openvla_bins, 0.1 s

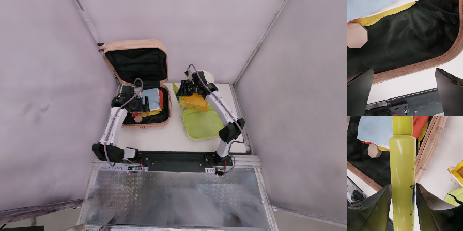R 40 -146 860, -66 -13 74, 75 -10 65, 30. L -209 -42 864, 25 -6 97, 97 -1 -25, 81. Camera 969, 0 -49 -87

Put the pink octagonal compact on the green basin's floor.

131 129 129 131 131 123 0 122 128 133 130 126 131 241
